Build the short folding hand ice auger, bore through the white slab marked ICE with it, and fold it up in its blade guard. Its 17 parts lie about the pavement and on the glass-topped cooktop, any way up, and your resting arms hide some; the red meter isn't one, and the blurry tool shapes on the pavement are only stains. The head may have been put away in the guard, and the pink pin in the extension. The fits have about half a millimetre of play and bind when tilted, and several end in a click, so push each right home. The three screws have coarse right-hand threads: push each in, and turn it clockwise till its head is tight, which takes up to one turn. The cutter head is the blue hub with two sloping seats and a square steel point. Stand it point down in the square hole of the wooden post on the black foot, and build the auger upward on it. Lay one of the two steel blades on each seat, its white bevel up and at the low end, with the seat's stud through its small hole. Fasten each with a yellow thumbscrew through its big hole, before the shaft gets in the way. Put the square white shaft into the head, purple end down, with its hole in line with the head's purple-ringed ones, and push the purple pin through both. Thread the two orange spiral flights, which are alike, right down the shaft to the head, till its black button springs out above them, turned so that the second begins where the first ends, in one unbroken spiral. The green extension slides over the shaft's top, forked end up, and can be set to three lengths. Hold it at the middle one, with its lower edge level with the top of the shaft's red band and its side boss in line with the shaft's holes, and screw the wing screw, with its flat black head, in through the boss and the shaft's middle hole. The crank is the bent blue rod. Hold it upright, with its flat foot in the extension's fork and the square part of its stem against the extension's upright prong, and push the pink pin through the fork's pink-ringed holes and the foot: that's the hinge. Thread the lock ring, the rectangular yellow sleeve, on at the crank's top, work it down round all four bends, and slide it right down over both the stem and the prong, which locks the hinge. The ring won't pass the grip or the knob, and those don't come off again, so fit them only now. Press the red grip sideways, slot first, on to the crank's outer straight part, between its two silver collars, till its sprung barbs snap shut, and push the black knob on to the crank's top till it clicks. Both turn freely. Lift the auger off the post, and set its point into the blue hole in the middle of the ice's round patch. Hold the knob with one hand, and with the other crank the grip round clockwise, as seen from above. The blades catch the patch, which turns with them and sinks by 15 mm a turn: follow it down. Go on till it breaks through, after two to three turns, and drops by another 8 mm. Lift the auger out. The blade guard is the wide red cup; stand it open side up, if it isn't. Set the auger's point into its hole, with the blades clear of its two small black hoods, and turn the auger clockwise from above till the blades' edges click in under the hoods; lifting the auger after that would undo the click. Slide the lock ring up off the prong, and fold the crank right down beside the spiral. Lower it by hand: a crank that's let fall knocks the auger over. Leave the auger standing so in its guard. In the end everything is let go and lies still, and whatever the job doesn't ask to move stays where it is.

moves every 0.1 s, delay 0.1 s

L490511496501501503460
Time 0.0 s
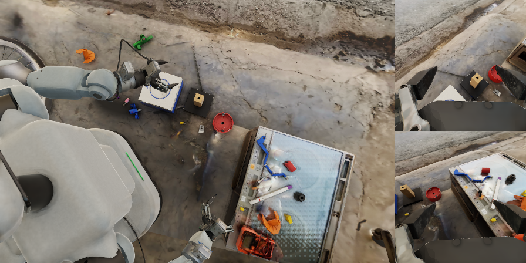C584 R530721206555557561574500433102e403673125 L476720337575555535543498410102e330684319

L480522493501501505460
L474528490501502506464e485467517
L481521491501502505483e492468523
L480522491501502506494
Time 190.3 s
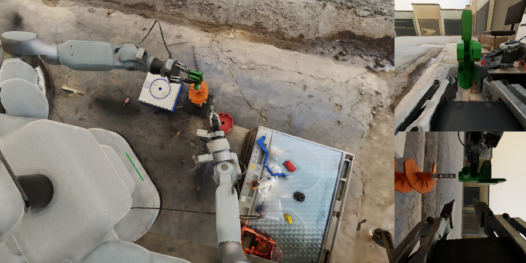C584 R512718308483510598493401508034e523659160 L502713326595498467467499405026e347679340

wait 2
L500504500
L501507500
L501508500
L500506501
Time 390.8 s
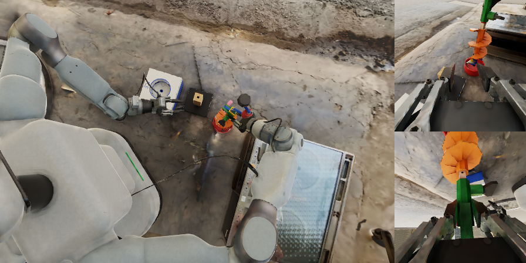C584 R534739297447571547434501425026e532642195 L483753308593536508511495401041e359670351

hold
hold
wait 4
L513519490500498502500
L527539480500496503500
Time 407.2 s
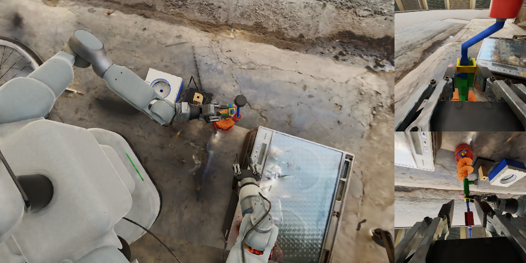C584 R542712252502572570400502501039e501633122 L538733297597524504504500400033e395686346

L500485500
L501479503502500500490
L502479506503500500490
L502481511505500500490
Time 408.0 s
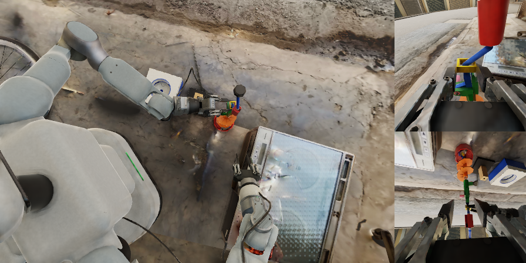C584 R542712252502572570400502501039e501633122 L537723303597525506503510401033e393680350

L502489518497500499490
L501492520494500499490
L501496521492499499490
L501498522491499499490
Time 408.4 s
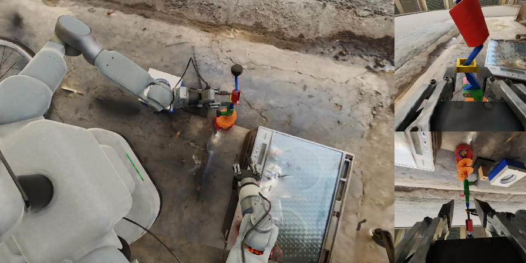C584 R542712252502572570400502501039e501633122 L537721310597525504503503400033e390676353

L500500520490500500490
L500505519490500500490
L501506517489499499490
L500509517488499499490
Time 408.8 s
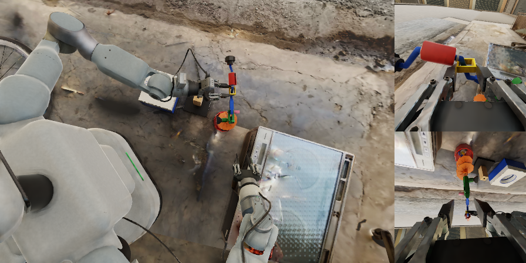C584 R542712252502572570400502501039e501633122 L537721318597525500503488401033e385674354

L499511516488500500490
L499513516488500500490
L500511516488499500490
L500514514486499500490
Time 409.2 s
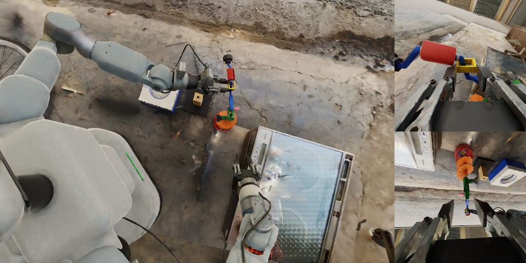C584 R542712252502572570400502501039e501633122 L536726323597524496503470405033e383675353

L501514512484499499490
L501517511484499499490
L502517508484500499490
L502517509483499499490
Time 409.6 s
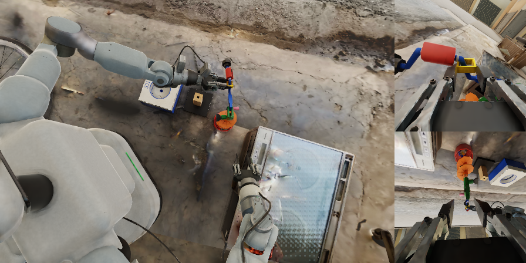C584 R542712252502572570400502501039e501633122 L536732327597522490503449414033e382678352

L501517509483499500490
L501518506483499500490
L501517504482499499490
L501517500481500499490
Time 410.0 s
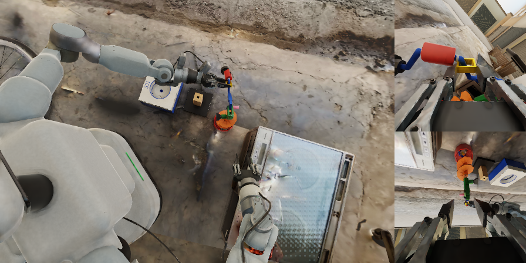C584 R542712252502572570400502501039e501633122 L536739329597518486503429430033e383683348

L501519499481499500490
L502518499482499500490
L501517498481499499490
L501517499481499499490
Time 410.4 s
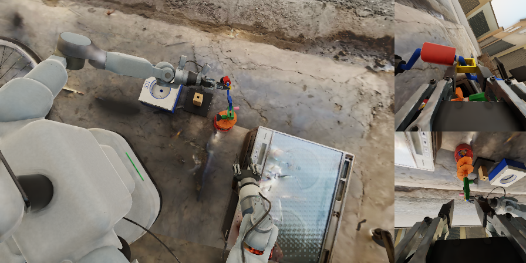C584 R542712252502572570400502501039e501633122 L536746327598512482502412453033e385689344

L501519499481499500490
L501517497481499500490
L501515495481499499490
L502514492481499499490
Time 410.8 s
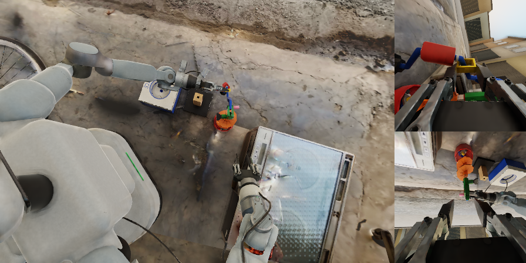C584 R542712252502572570400502501039e501633122 L536752326598506479501402479033e389695338

L502514490481499500490
L501507495489500500490
L501506496491500499490
L502505497488499499490
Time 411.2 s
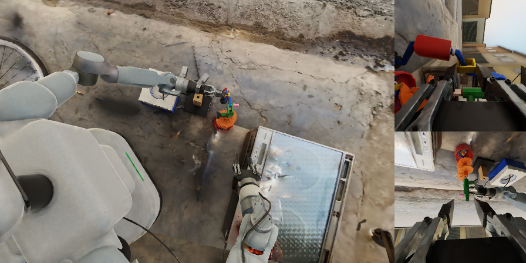C584 R542712252502572570400502501039e501633122 L536757322598501479501400501033e393700332

L502507493488499500490
L501505497493499500490
L501503499494499499490
L501502497493500499490
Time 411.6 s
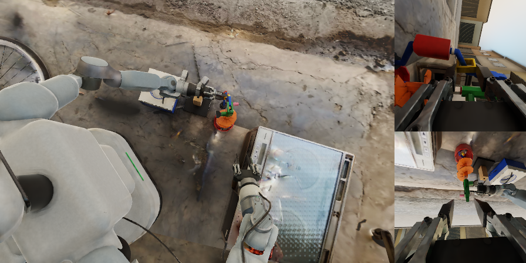C584 R542712252502572570400502501039e501633122 L536759320598497479500401514033e395702328

L501505495492500500490
L501505496491499500490
L501505497492499500490
L501504498496500500490
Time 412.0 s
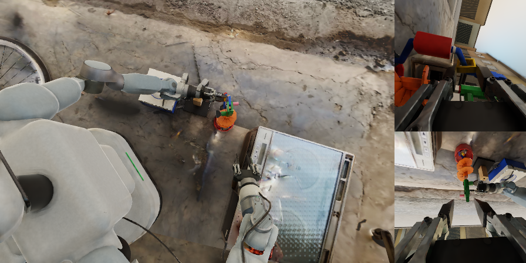C584 R542712252502572570400502501039e501633122 L537760318598494480500403526033e397704326

hold
hold
L502498499
L502497499
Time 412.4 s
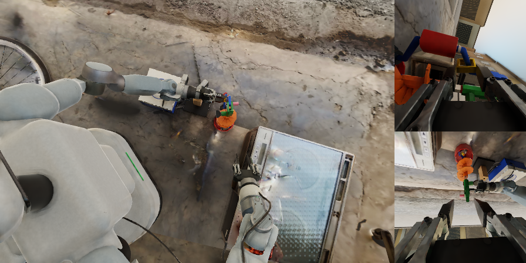C584 R542712252502572570400502501039e501633122 L536761318598494480500404528033e398705324

L502498500
L501498500
L501498500
L501498500
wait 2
L501499501500500500514
L501499501500500500512
L500499501500500500510
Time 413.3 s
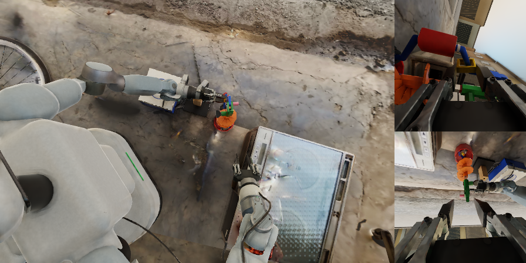C584 R542712252502572570400502501039e501633122 L537761318598494480500404528037e398705324

hold
hold
hold
hold
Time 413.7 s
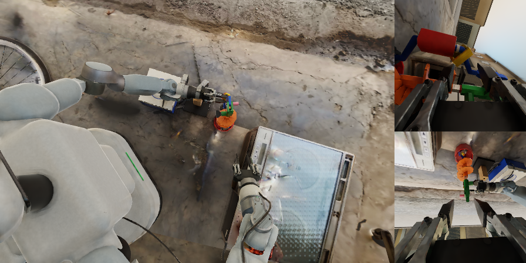C584 R542712252502572570400502501039e501633122 L537761318598494480500404528043e397704325

L492500502
L484501504
L478503505
L477502503
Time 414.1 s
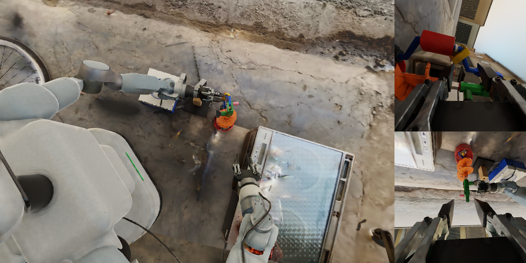C584 R542712252502572570400502501039e501633122 L533761320598494480500404528043e394704326

L477496503
L476493503
L474488504
L473486503
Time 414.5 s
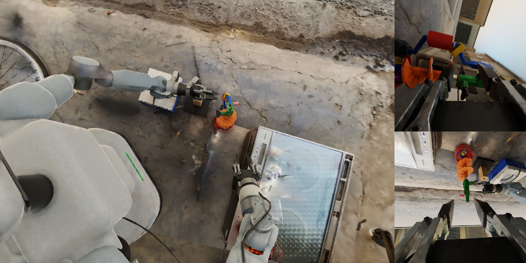C584 R542712252502572570400502501039e501633122 L523759322598494480500404527043e385701330

L473484503e473484517
L474483502e475482517
L484491497
L494498495
